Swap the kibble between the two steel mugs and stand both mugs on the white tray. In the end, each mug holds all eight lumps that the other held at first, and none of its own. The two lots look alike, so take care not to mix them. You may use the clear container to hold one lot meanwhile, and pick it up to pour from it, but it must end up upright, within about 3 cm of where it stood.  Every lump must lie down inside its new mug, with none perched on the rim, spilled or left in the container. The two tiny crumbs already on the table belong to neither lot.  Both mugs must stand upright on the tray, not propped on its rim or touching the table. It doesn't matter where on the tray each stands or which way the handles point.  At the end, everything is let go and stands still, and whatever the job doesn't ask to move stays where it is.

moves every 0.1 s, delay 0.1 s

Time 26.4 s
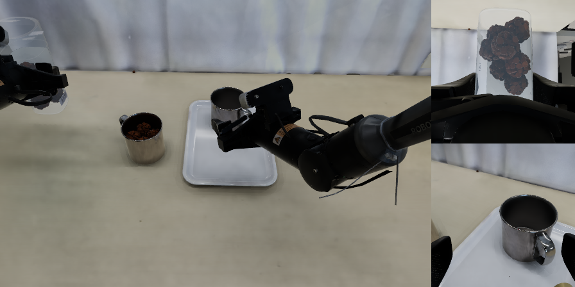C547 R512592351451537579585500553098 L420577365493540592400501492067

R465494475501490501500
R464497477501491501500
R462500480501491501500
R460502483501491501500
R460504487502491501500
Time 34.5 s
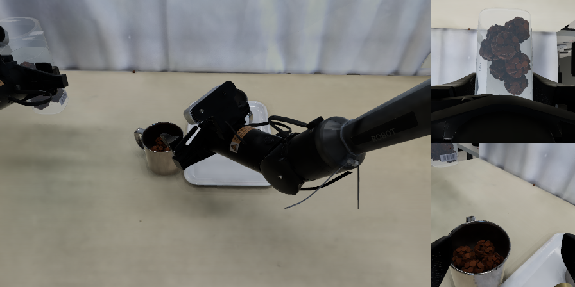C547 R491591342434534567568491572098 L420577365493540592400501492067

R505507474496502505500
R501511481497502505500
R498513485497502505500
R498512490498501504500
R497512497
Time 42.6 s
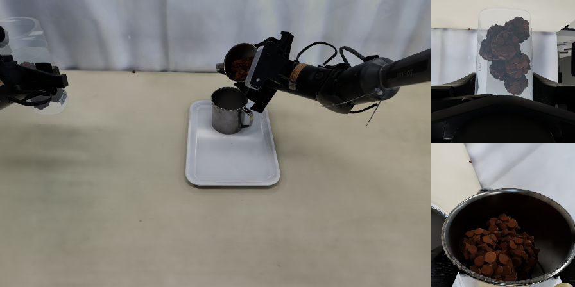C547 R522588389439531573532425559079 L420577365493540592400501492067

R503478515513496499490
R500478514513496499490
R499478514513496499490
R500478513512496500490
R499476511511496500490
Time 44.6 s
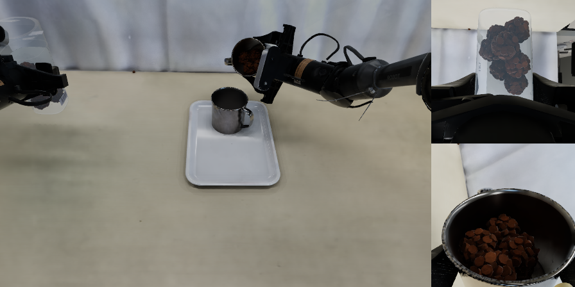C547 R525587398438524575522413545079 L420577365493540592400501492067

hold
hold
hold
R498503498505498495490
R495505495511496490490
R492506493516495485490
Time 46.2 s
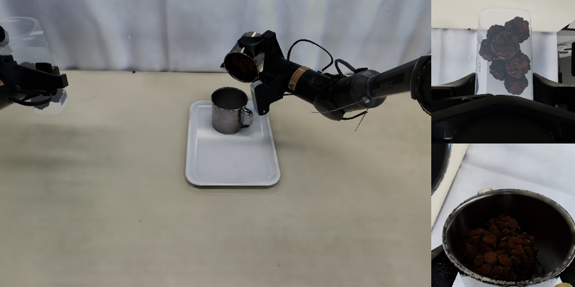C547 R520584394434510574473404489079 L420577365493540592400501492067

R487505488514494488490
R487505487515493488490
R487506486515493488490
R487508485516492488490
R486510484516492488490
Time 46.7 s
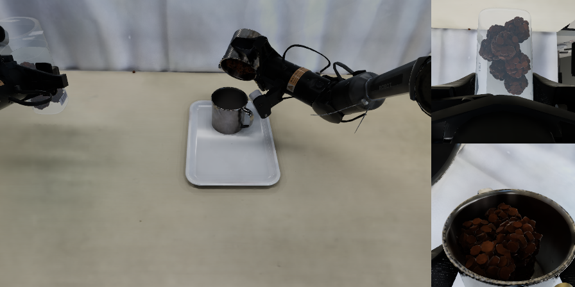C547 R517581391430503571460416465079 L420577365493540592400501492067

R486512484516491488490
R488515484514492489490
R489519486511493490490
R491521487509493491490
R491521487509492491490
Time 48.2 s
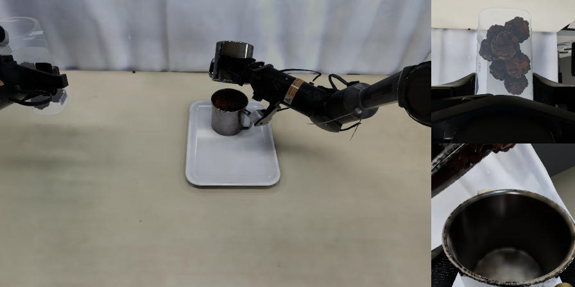C547 R511583384418495557456441433079 L420577365493540592400501492067

R500504499
R500502500
R500502500
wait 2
R502496496493503504490 L508499502502503503490
R504490492487505508490 L515498503503506506490
R504484489483506511490 L521498504505509508490
R504476490482507513490 L525498504505510509490
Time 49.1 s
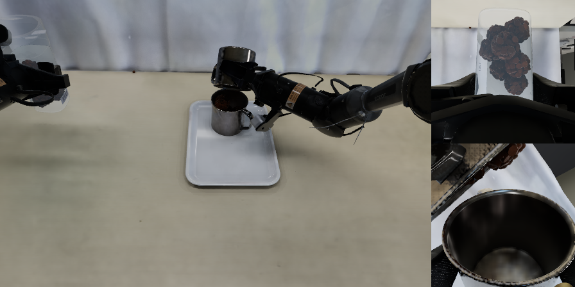C547 R513584381421500562455431443079 L422576366495536593400496496067

R501475489482507514490 L526499504505510509490
R500478488482507515490 L526500503505510509490
R500482487482507515490 L526500503505511508490
R500485487482507515490 L526500503505511508490
R499487488482507516490 L526500503505511508490
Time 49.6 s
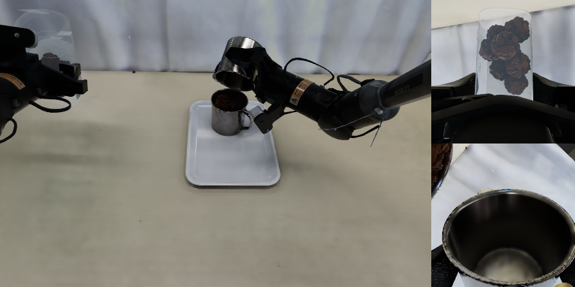C547 R515578376428504569464412468079 L432575369505529596402484510067

R499488488482507516490 L526499503505510509490
R498490488482507516490 L525498503505510508490
R498491488482507516490 L525497504506510508490
R497492488482507516490 L525496504506511508490
R497493487482507516490 L526495504507511508490
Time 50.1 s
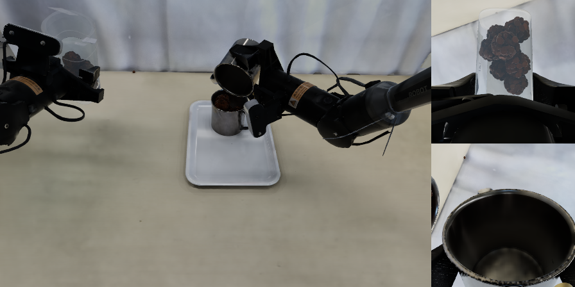C547 R515577371435510575480402495079 L441575370516524596406473522067

R497494487482506516490 L526495504507511508490
R497496487482506516490 L526496504506511508490
R496496487483507517490 L526496504506510508490
R495497487483507517490 L526496504506510508490
R495497487483507517490 L526496504506510508490
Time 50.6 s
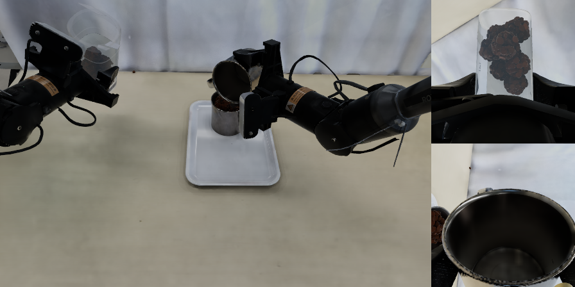C547 R514578365440517578500402522079 L451574372527519594414460533067

R495498487482507516490 L525496504506511508490
R495499487482507516490 L525496503506511508490
R495499486482507516490 L526497503506511508490
R495499486483507517490 L526497503506511508490
R495499486483507517490 L526497503507510508490
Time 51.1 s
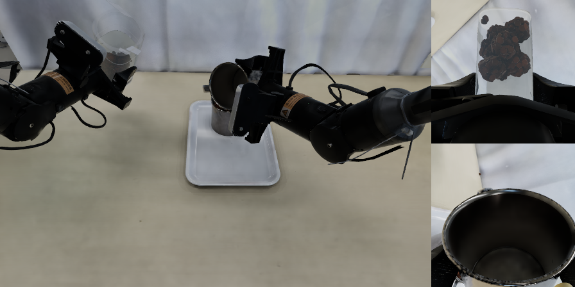C547 R513580359445526579522413544079 L460574374539516591425449542067

R494500487483508517490 L526497502507510508490
R494500487482508516490 L526496502506511508490
R493500487482507516490 L526497502506511508490
R493500486482507516490 L525497502506511508490
R493500486483507517490 L525499501506510508490
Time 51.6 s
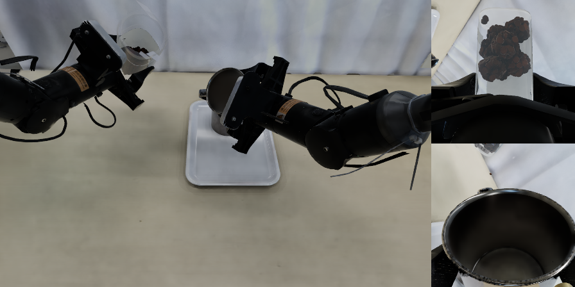C547 R512582354448536577543433560079 L469573375551514585438437547067

R493500486483508516490 L525499501506510509490
R493499486483508516490 L526499501506510509490
R492499486483508516490 L526500501506510508490
R492499486483508516490 L525501501505510508490
R492499486483508516490 L524503501505510509490
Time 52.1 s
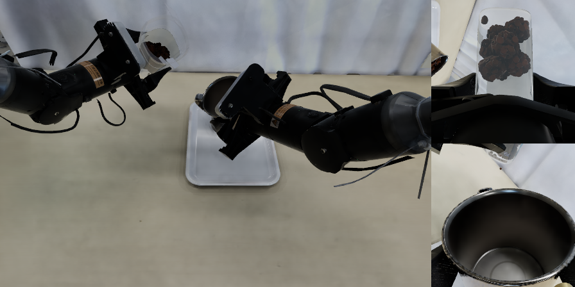C547 R510584348449544574562459567079 L479572376561513578453426549067

R491499486483508516490 L524503501505510509490
R491499486482508516490 L524504501505509510490
R491498487484508515490 L523505500504508509490
R491496489486507513490 L520505500504507508490
R491494491489506511490 L517505500503506507490
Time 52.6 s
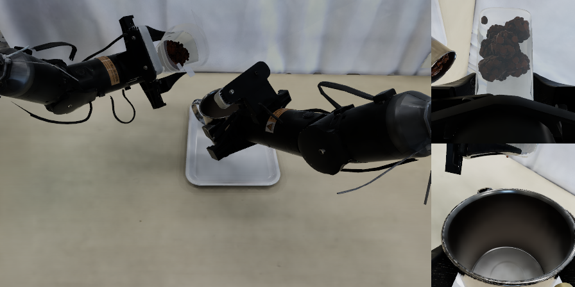C547 R507586343449553568575488565079 L488573376570515570469418548067

R493493495493504508490 L510504501502504505490
R493491497496503507490 L508503501501503504490
R492490498496503507490 L508503501501502504490
R492489497496503508490 L509503501501502504490
R491489497495504508490 L510504500502503504490
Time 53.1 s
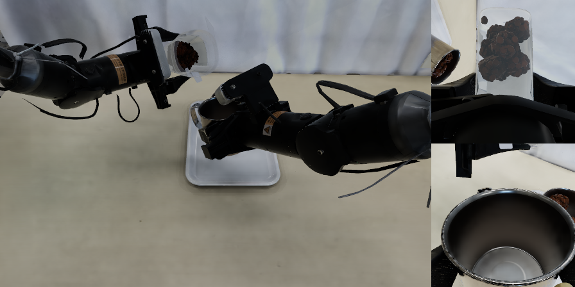C547 R507587341449556566579501561079 L491574376574517566477415547067

R491489497495504508490 L510504500502503504490
R492490498497502506490 L508503501501502503490
R493490500499501505490 L505502501
R494489501501500503490 L503501501
R494489501 L501501501
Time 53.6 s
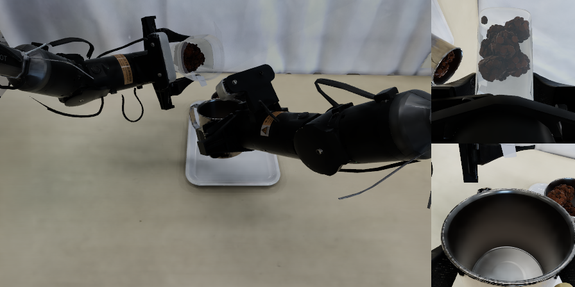C547 R506587339449557564582509557079 L494575376576517563482413546067

R494489501 L501501501
R494489501 L501501501
R495491501
R497495501
R499498500
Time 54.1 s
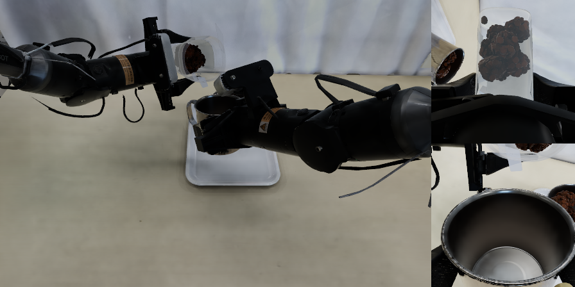C547 R505584340448556565581509557079 L494575376575519563483413546067

hold
hold
hold
hold
R499500501 L502493498507501503490
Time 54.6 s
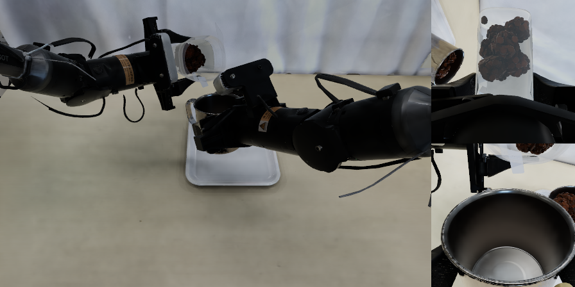C547 R504584340448555565581509558079 L494575376575518563482413546067

R498501502 L505488496515502506490
R497501503501500501490 L507483494521503509490
R497502503 L507479491524503510490
R498503503502500500490 L507478489524504510490
R498504503 L507478488524504509490
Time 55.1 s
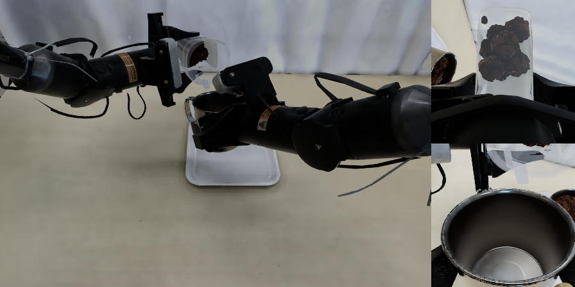C547 R504583340447554566581509558079 L496571375575512565494404526067

R498504503502500500490 L506478488524504509490
R499504503502500501490 L506478487524504509490
R499505503503500501490 L506478487524504510490
R500505502 L506478486524504510490
R501507501502499500490 L506479486523504509490
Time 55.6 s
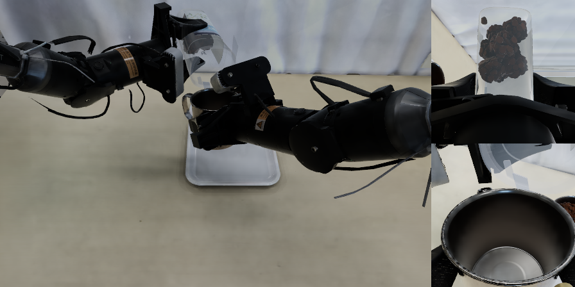C547 R503583341446551567581508559079 L498563372577503563508400495067

R502507501503499499490 L507481486521504509490
R502507501 L507484486519504508490
R502507501503500500490 L507485486518503507490
R502507501 L506486485517503507490
R502507502503500500490 L506487485517504507490
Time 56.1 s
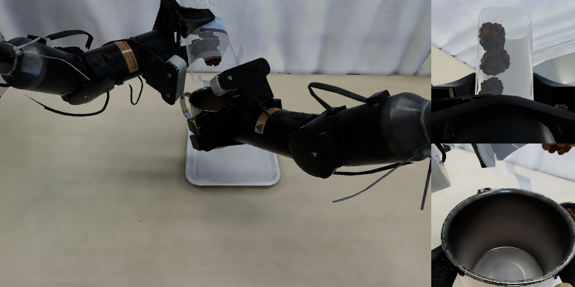C547 R502582342445547569580506560079 L501557368580497560519407470067

R502506502503500500490 L507487485517504507490
R503506502503500499490 L507488484517504507490
R503505502504500499490 L508491483517504508490
R502503503504500500490 L508493482517504509490
R502500504505500501490 L508496480519504511490
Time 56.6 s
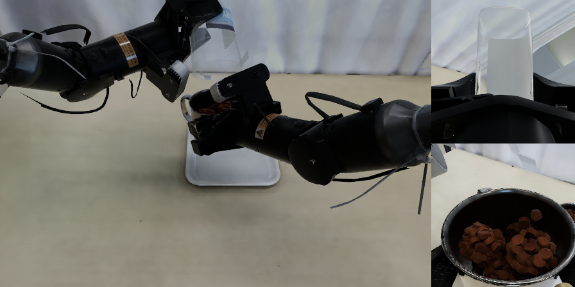C547 R502584341445546569579503561079 L503550364583490555525418448067

R501497505506500502490 L508497478520504512490
R501497505505500501490 L506501483514503509490
R501498504505500501490 L505502484513503508490
R501499504504500501490 L505503484513503507490
R501499504504500501490 L505503484513504507490
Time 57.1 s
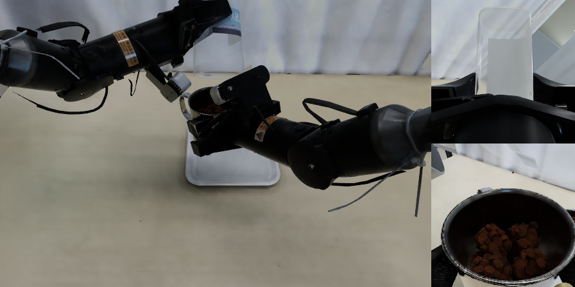C547 R502583342443541571579501562079 L505547359586488550531435431067

R502499503503500500490 L504504487509503506490
R502499503504500500490 L503504488507503505490
R502499503504500500490 L503504488508502505490
R502499503504500500490 L503504487509503506490
R502499503503500500490 L504504486510503506490
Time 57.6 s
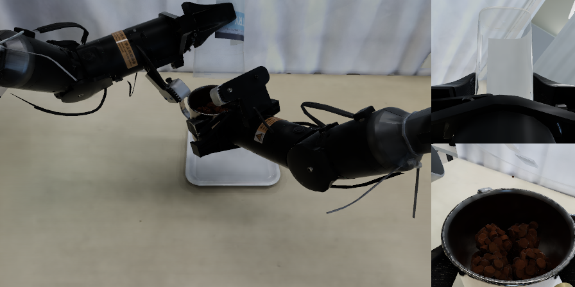C547 R501583343443539572578499562079 L507546356588486546532446422067

R502499503 L503505487509503506490
R502500503 L502506490506502504490
R502500502 L501507493503502503490
L501507494
L501507495
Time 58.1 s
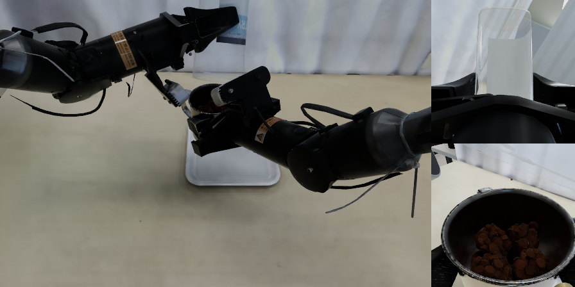C547 R502583344443538573578499562079 L507545354589485543532453417067

L501508495
L501506496
L500504498
L500502499
hold
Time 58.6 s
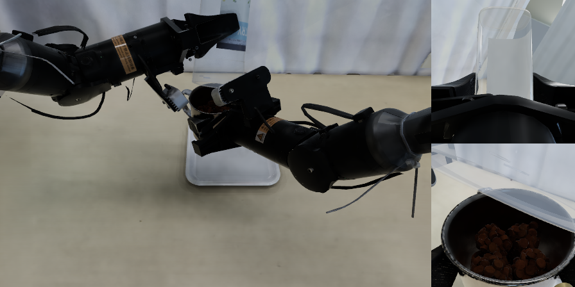C547 R502583344443538573578498562079 L508547352590487542531454417067

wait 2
R502504501 L492500505492499497490
R503507501501501500490 L483500509485498494490
R504509501 L477501512479498492490
R505509500 L474501515477498491490
R505507501501501501490 L474504515476498491490
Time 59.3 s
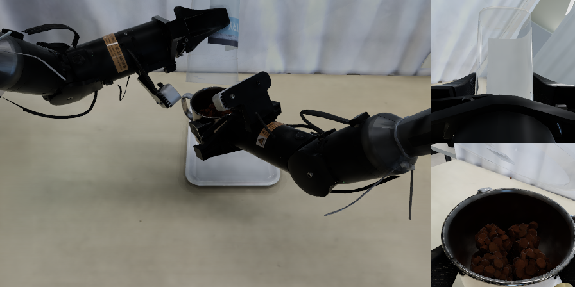C547 R503586344443537573578497562079 L502547355588487545528438427067

R505505502 L474505514476498491490
R504504502501502502490 L474507513476497491490
R503503502 L474509513476497490490
R503502502 L475510513476497490490
R504502503 L475511513475497490490
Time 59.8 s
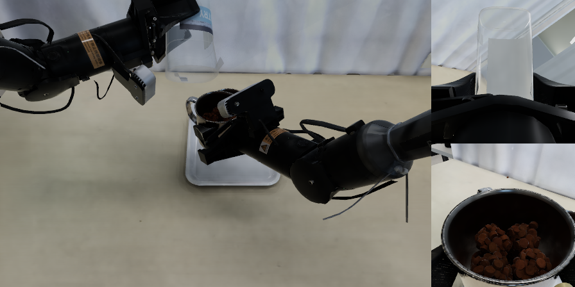C547 R504587344444536575579497561079 L493548359585490551520416450067

R504501503500502502490 L475513512475497490490
R504501503500502502490 L475514511475497490490
R503500502501502502490 L475515511475497490490
R503500503501502502490 L476517511475497490490
R503499503501502503490 L476518510475496490490
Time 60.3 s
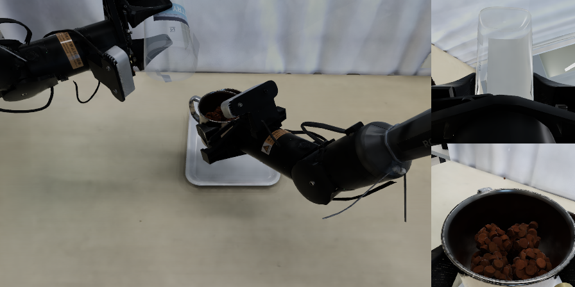C547 R505588345444534576580497560079 L483551362583494556507403479067

R504499503500502503490 L476519509475496490490
R504498503500502503490 L476520509475496490490
R504498503500502503490 L476520508475496489490
R504498502500502503490 L476521508474495489490
R504498502500502502490 L476522507474495489490
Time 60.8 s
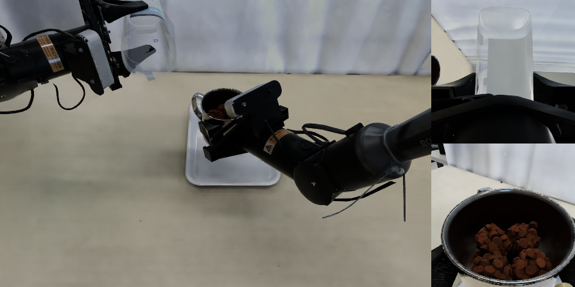C547 R507587347445531577581498559079 L475555363580499560493401509067

R504499501 L477522506474495489490
R504498501500502502490 L477522506475495489490
R504498501500502503490 L477522505475494489490
R504497501501502503490 L477522504475494489490
R504497501500502503490 L478522504474494489490
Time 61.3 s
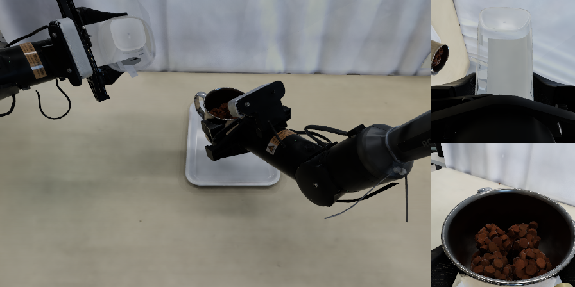C547 R508587347445530578581498558079 L467560364577506564477410537067

R504498501500502502490 L478521503475494489490
R505500501 L479521502475494489490
R505499501499502502490 L479521502475494489490
R505500500499502502490 L479522501475493489490
R504500500499502502490 L479522501475493489490
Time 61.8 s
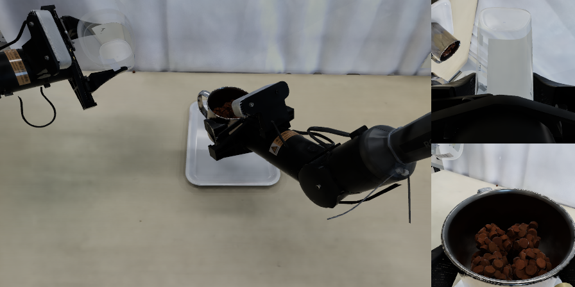C547 R509587347446529579582498557079 L460565364574514565461430559067

R504500500499502502490 L479523501475493490490
R505501500499502502490 L480523501474493490490
R505503500498502502490 L480524500474492490490
R505505500498502501490 L480524501475492490490
R504508500498502501490 L480526501475492490490
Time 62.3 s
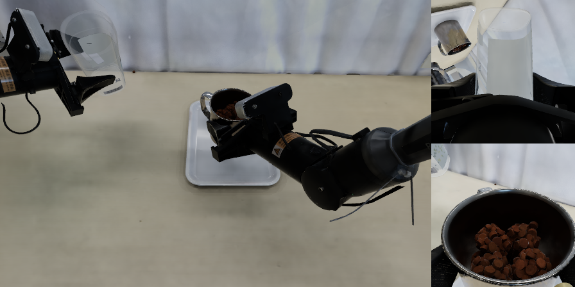C547 R510588347446530579582499557079 L453571362572524565448457574067

R504511500497502501490 L480528501475492491490
R504516500497502500490 L480532501475492491490
R505520501497502500490 L481535501476492491490
R504527500497502500490 L483540502480493493490
R504530500498502501490 L486541502484494495490
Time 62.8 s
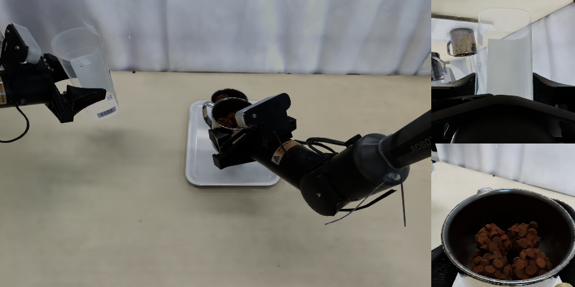C547 R511595346447533579583499556079 L447582361571535561438489578067

R503528500 L489537503488495497490
R503522501498502501490 L490530503490496498490
R502517501 L492525503494496499490
R501514502 L493522504496497499490
R501511502 L494520504498497500490
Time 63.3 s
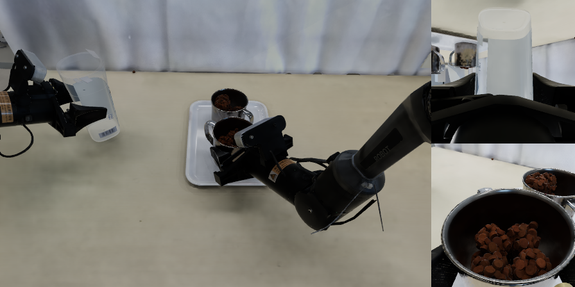C547 R512605345448535578583499556079 L446593360571539559436500577067

R500508503 L494517504
R500506504501502502490 L494514504
R500505504501502502490 L495514503
R500505504 L495515503
R499505504 L495515502
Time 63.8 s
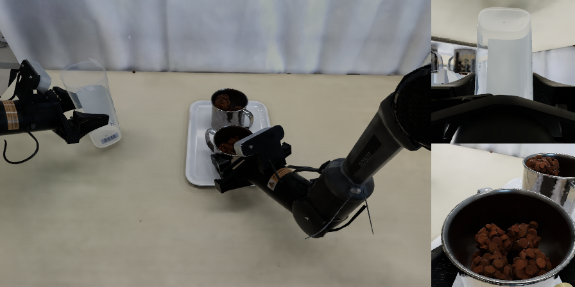C547 R512609346448534578583499555079 L445597361570539560436500576067

R499504503 L496512502
R500503502 L496508502
R500503501 L496506502
R500503501 L496506502
R500503501 L496506502
R500503501 L496506501
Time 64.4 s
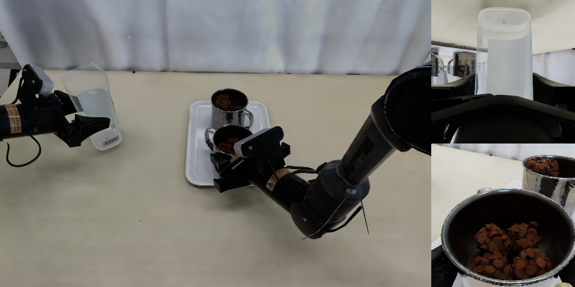C547 R512609346448533579583499555079 L445599361570539560435500576067

R501503500 L496504501
R501503500 L497503501
R501502500 L498502501
R500502499
R500502499
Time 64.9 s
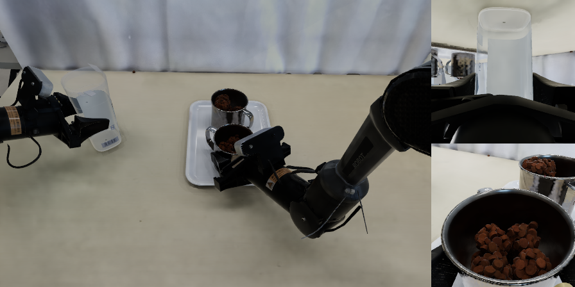C547 R512610347449533579584500554079 L445600361569539560434501575067

R500502499
R501502499
R501502499
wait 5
R500502500499499500521 L500500500500501500533
R500501500499499500521 L500500500500501500533
R500501499500500500517 L500500500500500500527
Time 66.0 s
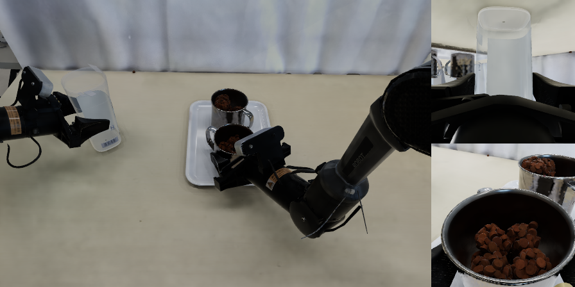C547 R513610347449534579584500554096 L444600362569539561434500575091

L501501498499501500508
L501501498
L501501498
hold
R507493489 L491493491
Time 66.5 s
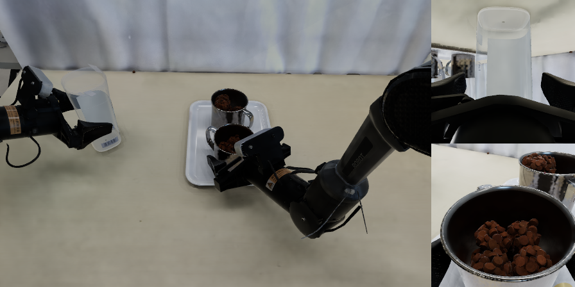C547 R513610347449534579584500554098 L444600361569540560435500576099

R514487477 L481485483
R515485476 L480483482
R515475476 L480474480
R516466475 L480466478
R515457477 L484457478
